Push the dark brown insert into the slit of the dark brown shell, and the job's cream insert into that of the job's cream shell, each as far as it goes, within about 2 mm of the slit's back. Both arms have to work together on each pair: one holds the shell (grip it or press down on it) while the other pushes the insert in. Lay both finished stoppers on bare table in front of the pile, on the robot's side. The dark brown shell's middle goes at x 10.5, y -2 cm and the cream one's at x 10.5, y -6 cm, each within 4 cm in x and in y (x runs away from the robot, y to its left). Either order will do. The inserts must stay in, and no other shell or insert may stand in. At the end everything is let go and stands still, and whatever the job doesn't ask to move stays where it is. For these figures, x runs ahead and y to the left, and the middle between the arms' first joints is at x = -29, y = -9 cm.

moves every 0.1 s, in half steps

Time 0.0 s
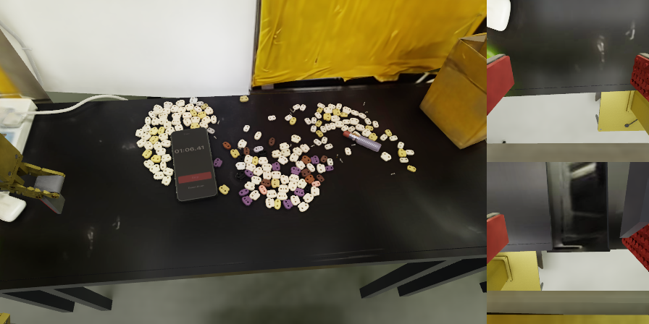C560 R639614308500600502600500502085e652585263 L423614296501600498600499503085e414585252

L508502509501496498500e503500502
R497494505 L525512528499488493500e510498506
R494494506 L560520557503476483500e522496510
R495496504 L590526581505466475500e533494514
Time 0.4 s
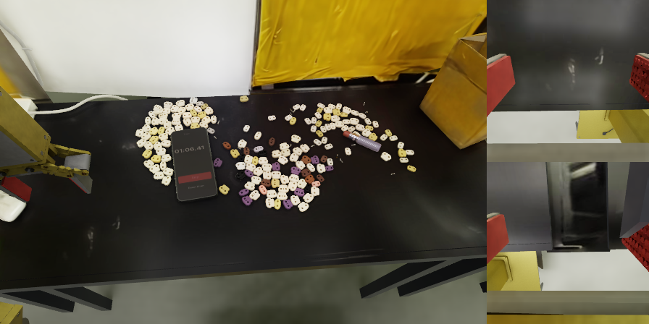C560 R639614308500600502600500502084e652585263 L434617306511599502598489516084e418584254

R498498503 L609528596501460470500e542492519
R498498503 L626528603496454466500e547486522
L635524606496452463500e550486521
L636522604493452464500e553484521
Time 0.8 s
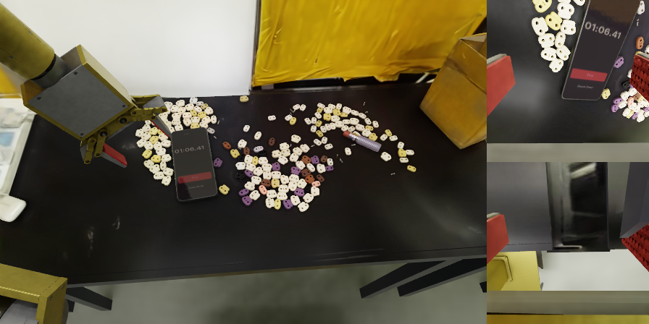C560 R639614308500600502600500502084e652585263 L464622330536593510579463548084e428581259

L633518594490454465500e551482520
L615514577488458468500e545484514
L596512561487464474500e539484513
L569512541489476482500e527486509
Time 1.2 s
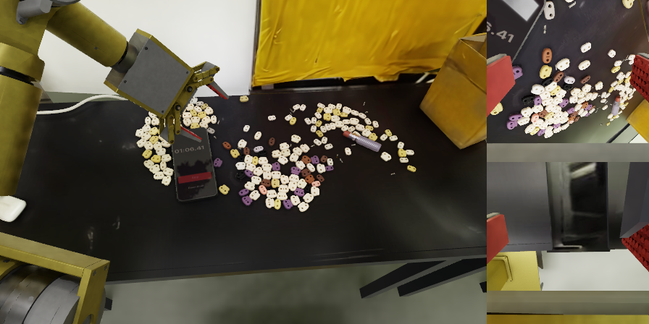C560 R639614308500600502600500502084e652585263 L489623347553583517551452571084e437578262

L538510522494486490500e516492504
L507508504497494498500e504498500
L492508498
L489508496
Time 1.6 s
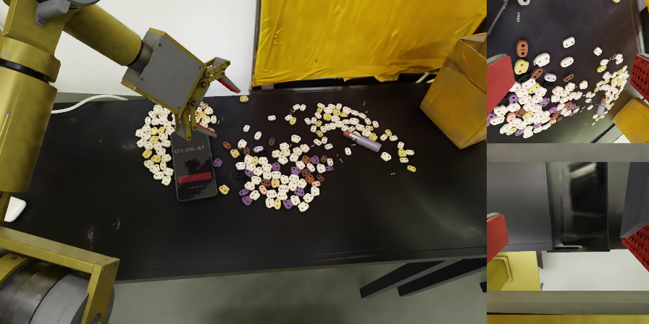C560 R639614308500600502600500502084e652585263 L493623349556581518546452574084e439577263

L490508497
L490508497
L492504498
L496504500
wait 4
R498480487
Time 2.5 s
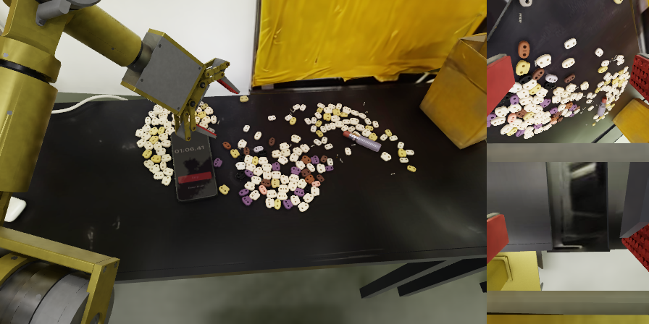C560 R639613307500600502600500502084e651584264 L493623349555581518546452575084e439577263

R493460475
R453446485
R417442497e448462544
R442464502501542503500e476474526
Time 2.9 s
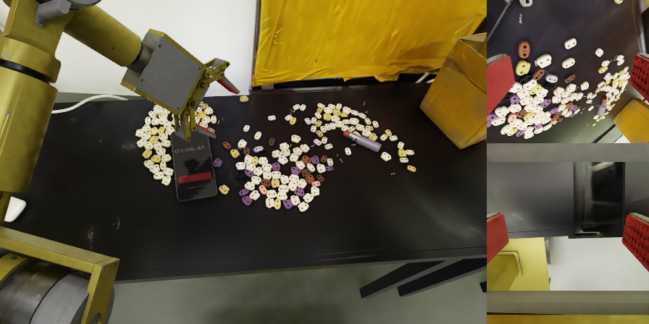C560 R628603305499600502600501494084e643580269 L493623349555581518546452575084e439577263

R487490502501586503500
R500500500499596502500
R500500500499596502500
R500500500499596502500
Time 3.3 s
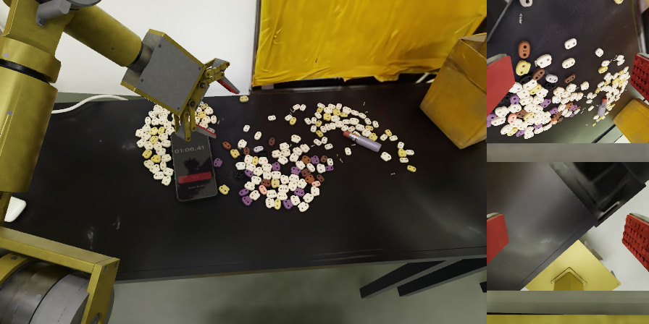C560 R627602305500600503569502428084e643579270 L493623349555581518546452575084e439577263

R500500500499596502500
R500500500499552502500
R500500500500508500500
hold
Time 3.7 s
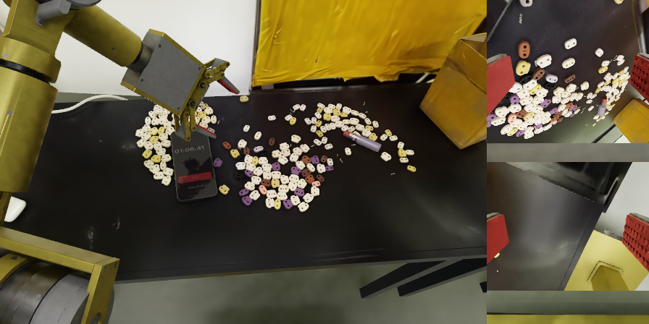C560 R627602305500600502542502409084e643579270 L493623349555581518546452575084e439577263

hold
R496502502e498500499
R481504510499502502500e494498503
R460506521497502505500e486492508
R443508532497502505500e479486513
R426512538495504504500e472482517
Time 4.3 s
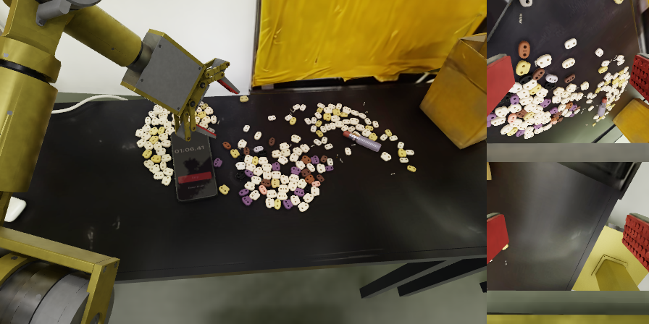C560 R618604310497600500540501408084e639577272 L493623349555581518546452575084e439577263

R414516543493506505500e467476518
R404520544494506506500e461474520
R397524545494508506500e457470519
R394526546494510503500e454466520
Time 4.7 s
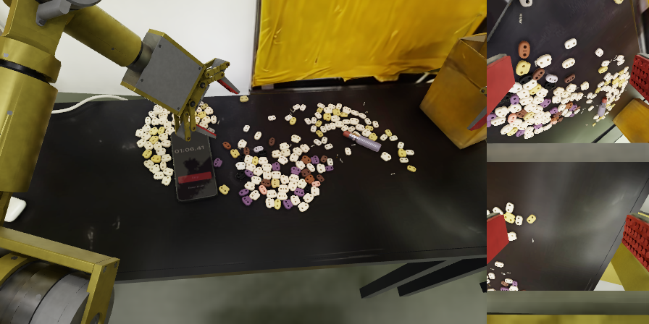C560 R596609320492600495535498406084e631571276 L493623349555581518546452575084e439577263

R393532543495510502500e452460519
R397534540496512500500e452460516
R403538537497514498500e450458515
R414542534499514497500e452458512
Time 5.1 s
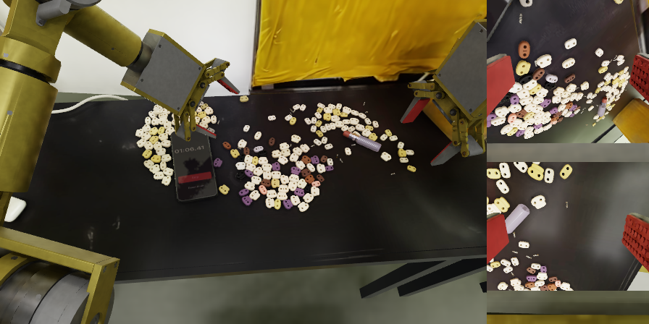C560 R574618329492599493525496403084e620563280 L493623349555581518546452575084e439577263

R425542531501514494500e454458508
R437540531504514493500e454456508
R451536530504514493500e459460504
R461534528504514493500e460460502
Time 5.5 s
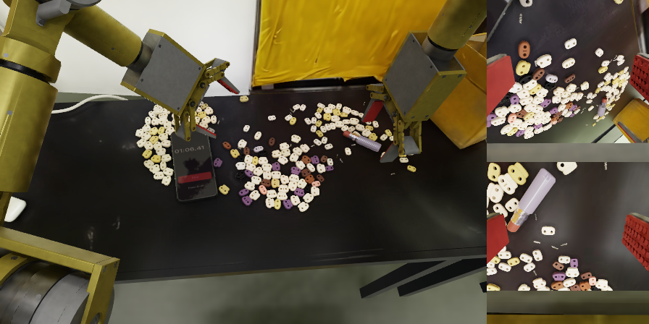C560 R561627336496600497514497401084e611554281 L493623349555581518546452575084e439577263

R473528528506512494500e466466499
R481524526507510495500e473472499
R488518521505510496500e478478499
R494514515504506498500e482482499
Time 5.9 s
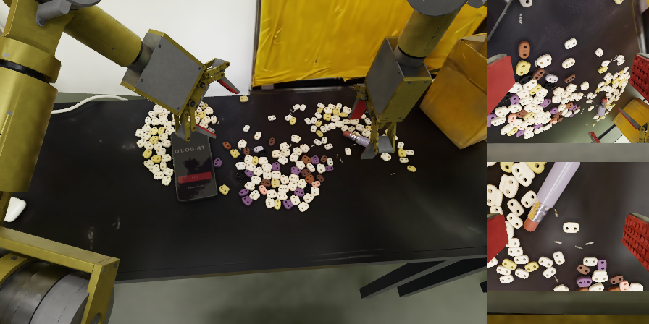C560 R558632341499600501507501400084e605548281 L493623349555581518546452575084e439577263

R498506508503504499500e494494499
Re496496500
hold
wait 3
L508500498501506503500e502496504
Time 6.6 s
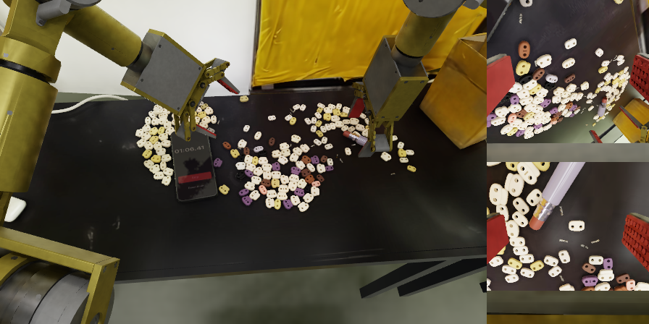C560 R557632342499600502505502400084e605547281 L493624349555582518547452574084e440576263

L528504495505520507500e509486512
L551508492513536514500e520474518
L565514486518550521500e527464525
L569520484521562528500e534450529
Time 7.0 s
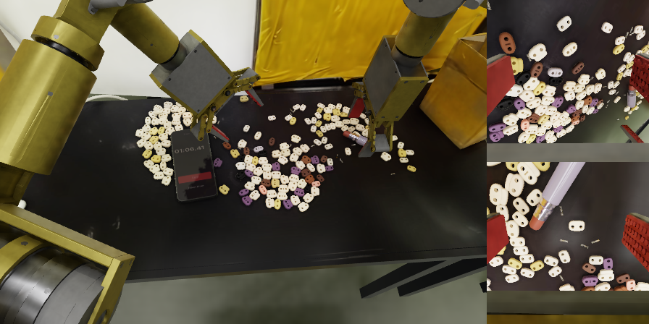C560 R557632342499600502505502400084e605547281 L504627346548587510573454550084e444570267

L559522485522566533500e541442530
L545522486522568538500e543436529
L524520495523570541500e544434525
L506512506521566540500e544436520
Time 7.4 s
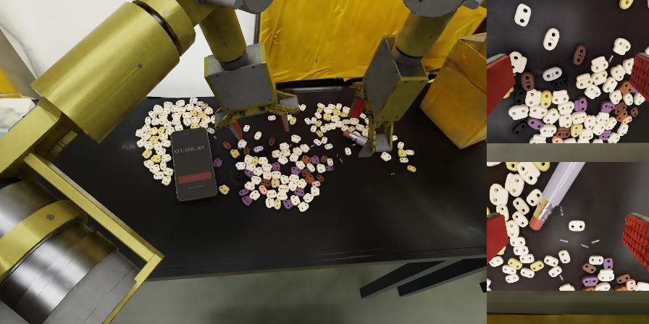C560 R557632342499600502505502400084e605547281 L511632345525597507597475497084e453557273

L489506515519556536500e539444513
L480498519516546532500e532454509
L479496518513534526500e523466504
L484496512507520516500e515480502
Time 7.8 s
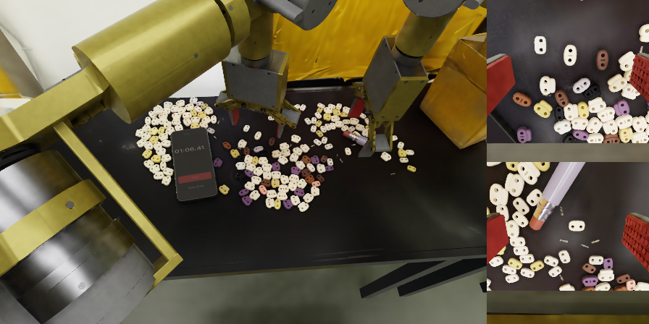C560 R557632342499600502505502400084e605547281 L508632348507599512594498465084e459548274

L494498506502508505500e509488500
hold
hold
hold
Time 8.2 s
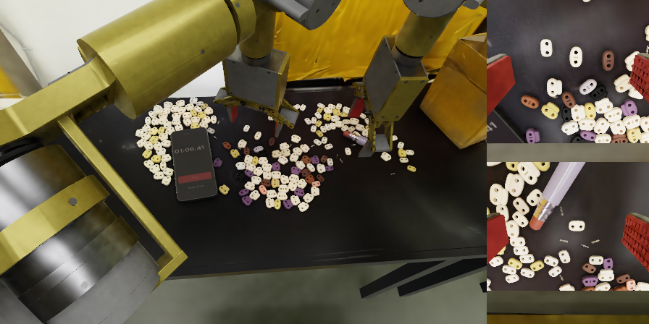C560 R557632342499600502505502400084e605548281 L507632349506599513593500463084e460547275

hold
R499502497500500500460 L500500500500500500460
R499504497500500500460 L501502498500500500460
R499504497500500500460 L503504499500500500460
R501504498500500500460e508488507 L502504501500500500463
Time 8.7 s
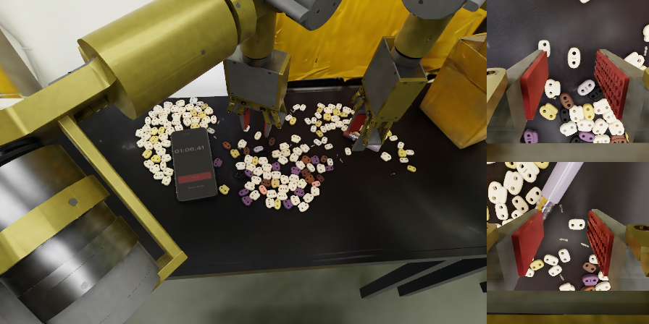C560 R557632342499600502504502400030e605548281 L508633349506599513593499463032e460546275

R501504498500500500464e510484510 L499502502502500501483
R506504501501500498477 L502502501
R501504498 Le496486507
R499504497 L503502499e496484507
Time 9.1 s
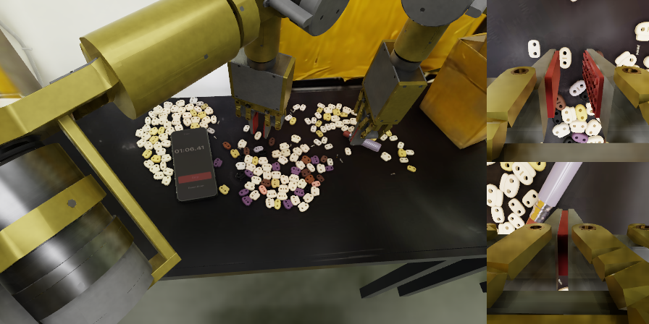C560 R557633342499600503504503400000e607547282 L509633348506599513592499462019e460546275

R499504497e501492503 L497502501
R499504497e502492504 L500502500
R503504499 L502504501500502500500
R501506498 L503504499
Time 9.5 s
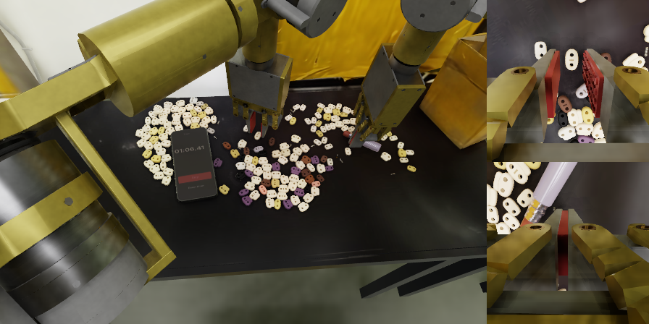C560 R557634341499600502504502400000e608547283 L508634349506599513592500462019e459545275

R501504498 L503502499
R501504498 L502504501
R501504498
R499504497 L503502499
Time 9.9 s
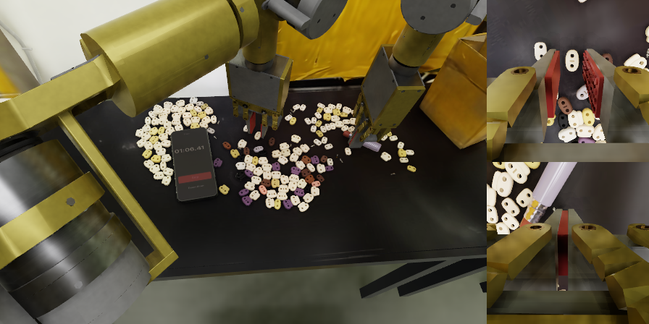C560 R557635341499600503504503400000e609548283 L508634349506599513592500462019e460545275

R499504497
R501506498 L503502499
R501506498 L502504501500502500500
R499504497
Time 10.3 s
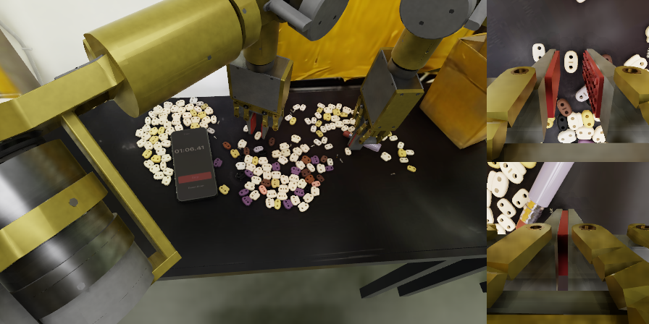C560 R557636340499600502504502400000e609549283 L509635349506599513592500461019e461544275

R499504497 L501502498
R499504497 L503502499
R501504498 L503504499e506488501
R501504498
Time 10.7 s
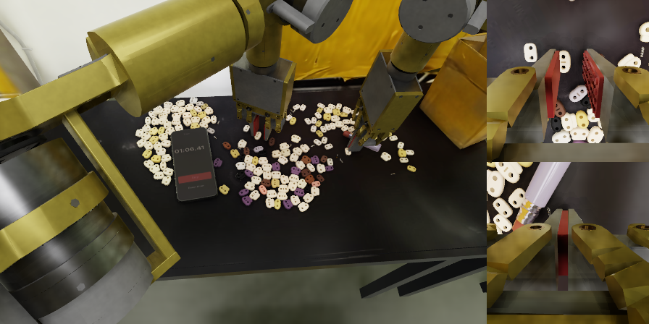C560 R557636340499600502504502400000e609550282 L510635348506599513592499460019e461544275

R501504498 L496502502
L500504500
R501502498
R501504498
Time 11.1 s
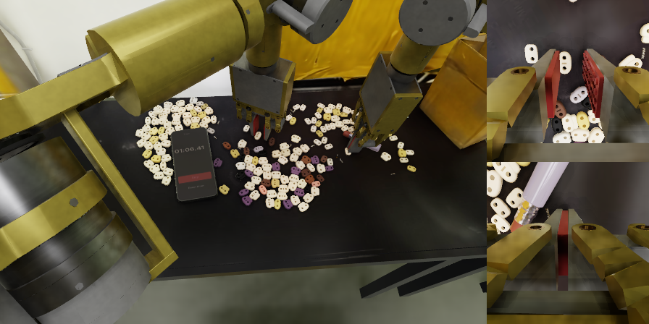C560 R557637340499600503504503400000e609550282 L510636348506599513592499460019e461544275

R499504497
hold
R501504498
R501504498
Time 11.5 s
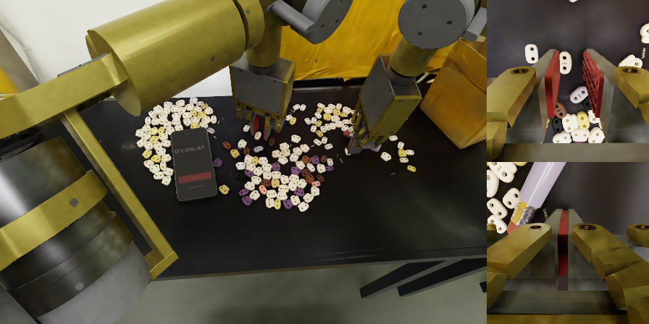C560 R557638339499600503504503400000e610551282 L510636348506599513592500460019e461544275

hold
R501504498
R501504498
hold
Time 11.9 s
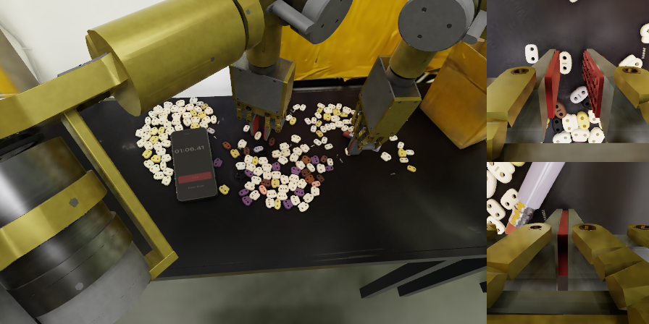C560 R557638339499600503505503400000e610551282 L510636348506599513592500460019e461544275

R499504497
R499504497
R500500500
R500500500
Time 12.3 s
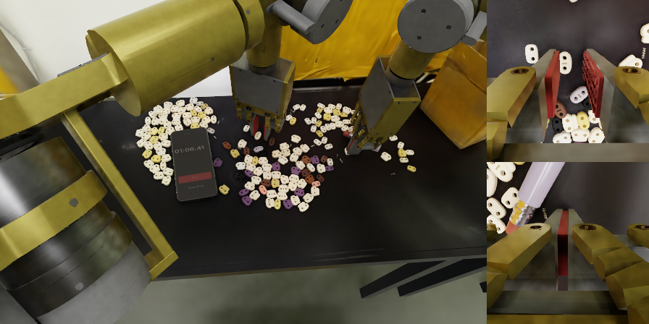C560 R557638339499600503505503400000e610552282 L510636348506599513592500460019e461544275

hold
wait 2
R501502498
R501504498
R499502493
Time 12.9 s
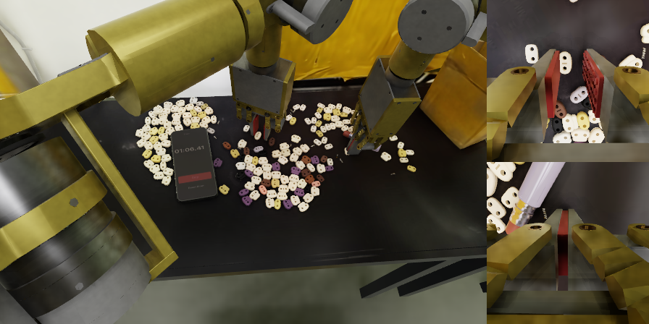C560 R557638339499600503505503400000e610552282 L510636348506599513592500460019e461544275

R499500486
R503502483
R503502486
R502502492
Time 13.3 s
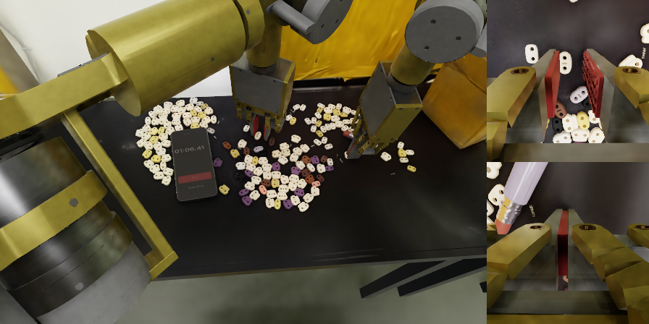C560 R556638337499600504505504400000e612555282 L510636348506599513592500460019e461544275

R499488497
R500474500
R501482503498500499534
R501498503498500499534
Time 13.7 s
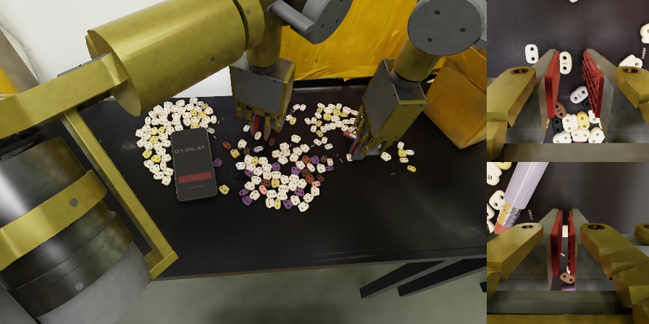C560 R558636336500600502504502400014e612553282 L510636348506599513592500460019e461544275

R499502502497500501529
R501502503496500500510
R501502503
R500504500
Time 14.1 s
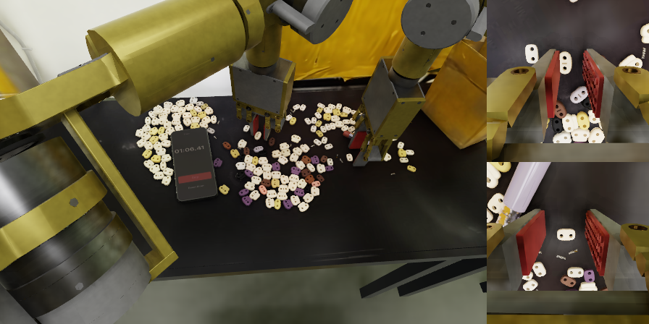C560 R558637336501600500504500400033e610551282 L510636348506599513592500460019e461544275

hold
R500504500
R500504500
hold
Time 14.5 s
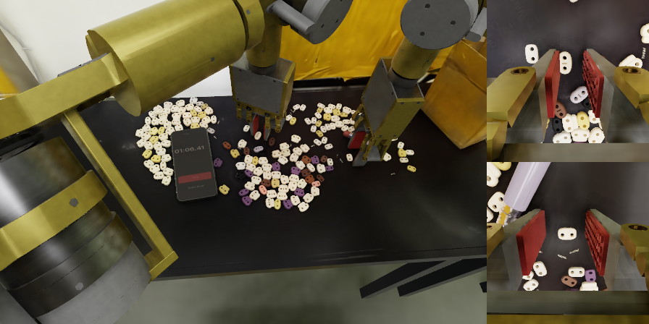C560 R558637336500600500504500400033e610551282 L510636348506599513592500460019e461543275

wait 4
L499500502e502496501
L494498506e504490500
L492498507e506488501
L495500504e504492500
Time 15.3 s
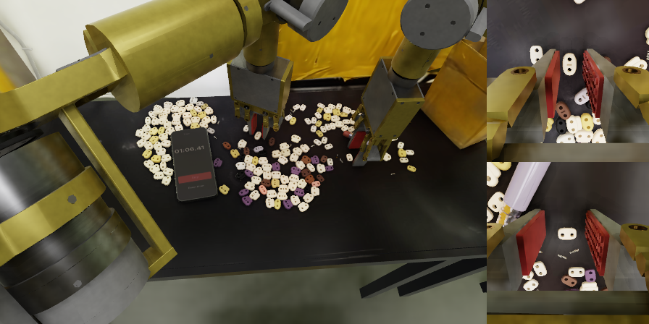C560 R558637336500600500504500400033e610551282 L509636349506599513592499461019e461543275

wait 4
L500502500
L501504498
L501504498
L498504499
L498504499
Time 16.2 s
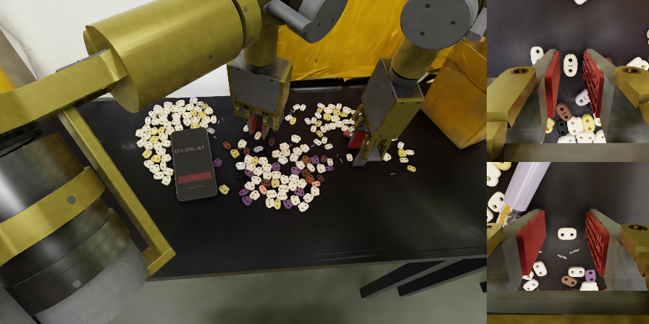C560 R558637336500600500504500400033e610551282 L509636349506599513592500460019e461543275

L501506498
L501506498
L501506498
hold
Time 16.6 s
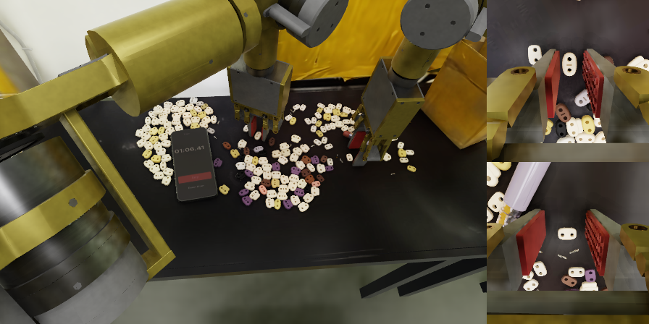C560 R558637336500600500504500400033e610551282 L509637349506599513592500460019e461543275

L500502500
L500502500
L498504499
hold
L500502500
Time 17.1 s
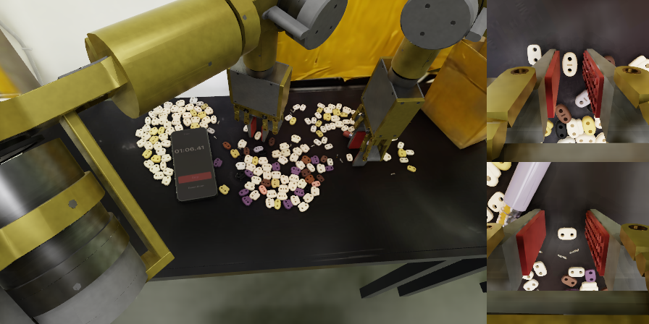C560 R558637336500600500504500400033e610551282 L509638349506599513592500460019e461544275

L502504501e509500496
hold
L501504498
hold
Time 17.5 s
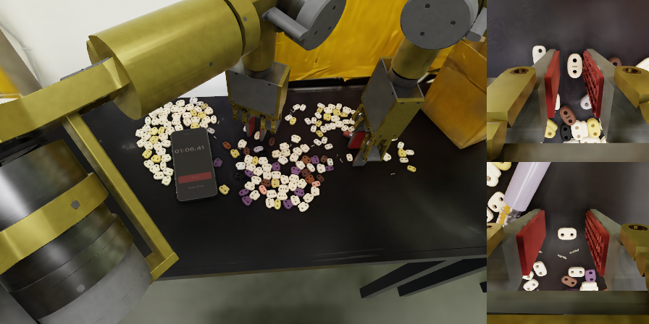C560 R558637336500600500504500400033e610551282 L508638350505599514592500461019e461544275

L500500500
hold
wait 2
R503502499500498500492
R501504498500498500492
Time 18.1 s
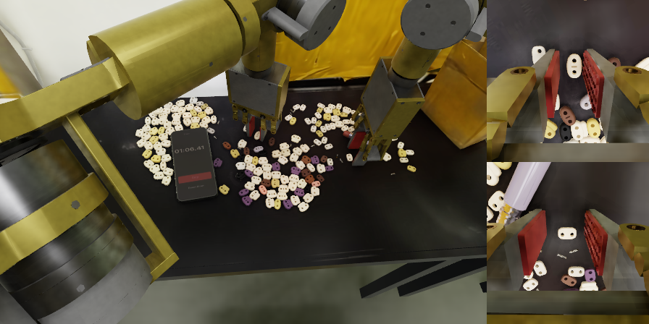C560 R558637336500600500505500400028e610552282 L508638350505599514592500461019e461544275

R501504498500498500494
R501504498
R501504498
R501504498
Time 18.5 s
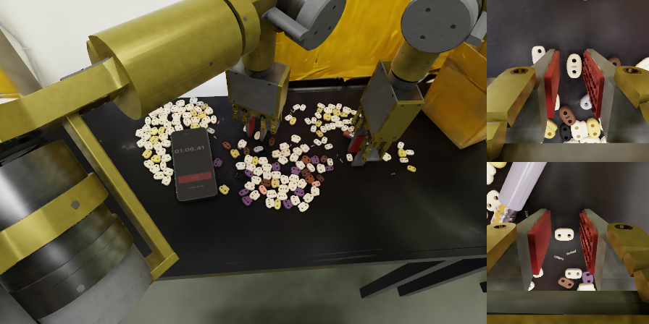C560 R558638336500600500506500400024e611552282 L508638350505599514592500461019e461544275

hold
R502502501
R500502500
R500502500
R500502500
R500504500
hold
R500500500
hold
R500498500
R501498498
hold
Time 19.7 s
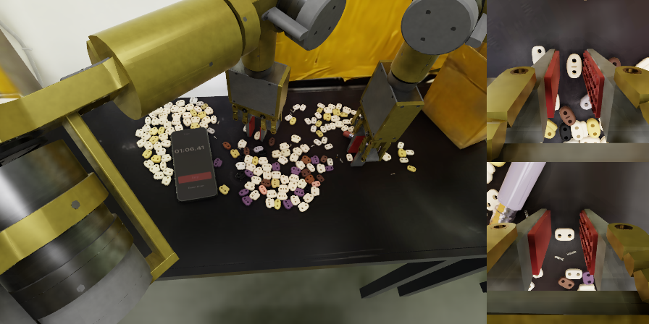C560 R557638336499600500506500400024e611553282 L508638350506599514592500461019e461544275

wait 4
R500502500
R500504500500500500495 L500500500500500500495
R500502500500500500495 L500500500500500500495
R500502500500500500495 L500500500500500500495
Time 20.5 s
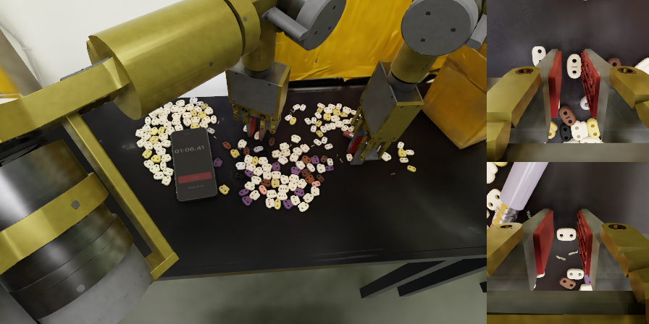C560 R557639336500600501506501400019e611553282 L508638350506599514592500461015e461544275

R500502500500500500495 L500500500500500500495
R500500500500500500495 L500500500500500500495
R500500500500500500495 L500500500500500500495
R499500497500500500495 L500500500500500500495
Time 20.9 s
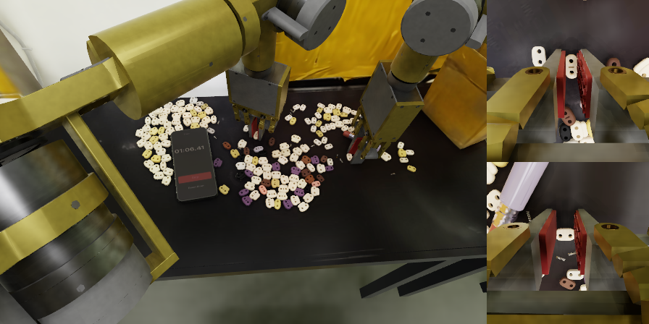C560 R558639336500600501506501400014e611553282 L508638350506599514592500461009e461544275

R500498500500500500495 L500500500500500500495
R500500500500500500495 L500500500499500502495
R498498499500500500509 L500500500500500500495
R500502500 L497502501500500500509
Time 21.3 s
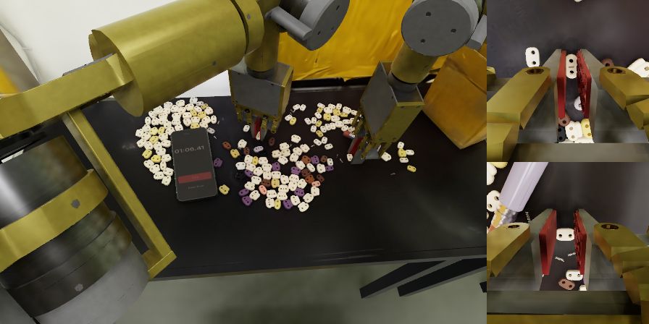C560 R558639336500600501506501400014e611553282 L510638349506599514592500460008e461543275

R500504500 L500506500
R500486500 L499486502
R500468500 L500468500
R499454493 L500452491
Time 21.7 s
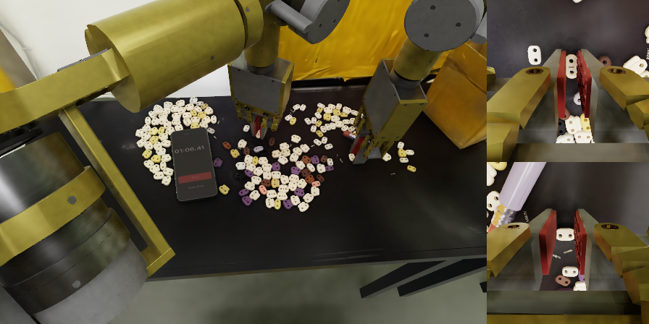C560 R558635335501600500506500400014e612553282 L510634349506599513592500460009e460543276

R500446484 L501444482
R501446466 L500446468e462532502
R501448454 L501448454e467540497
R500470475 L505472471498468495500
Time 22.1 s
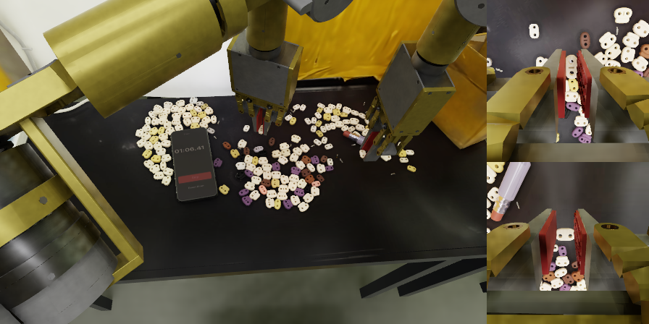C560 R558623328500600500506500400014e615553283 L510623342506599514594499466009e453548276

R500496496 L502500492496436491500
L502506497498462496500
R500502500
R500504500
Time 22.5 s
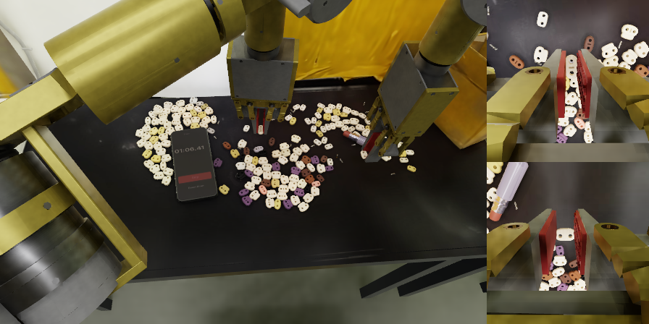C560 R558623328500600500506500400014e616554283 L509623342506599514599496489009e453550276

L501504498
L500500500
L500500500
hold
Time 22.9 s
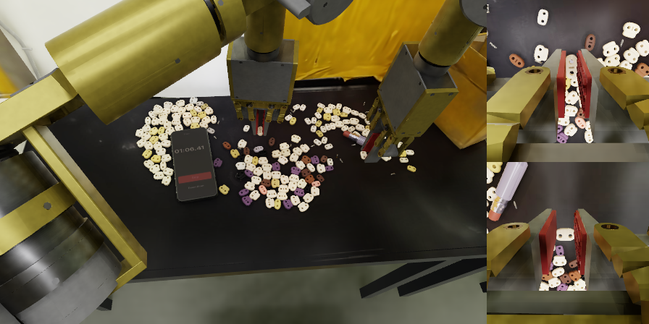C560 R558623328500600500506500400014e616554283 L509624342505599513599496489009e453550275

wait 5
L505508487e502510497
L522524453500500504500e510534487
L541540411499500511500e521558475
L558548372499500511500e529578461
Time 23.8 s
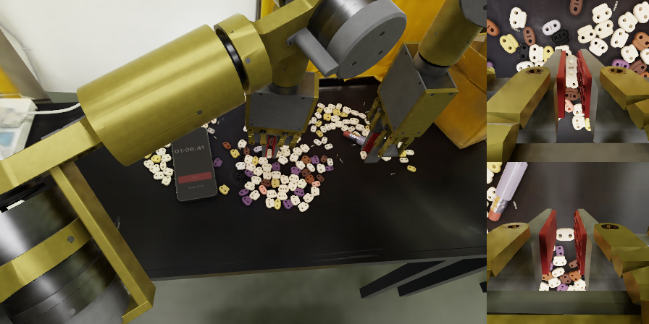C560 R558623328500600500506500400014e616554283 L515629328500599513599501490009e456558272

L566542351e529588449
L566532342500498500500e528588442
L561518355502494497500e528576442
L547506384501496494500e521558450
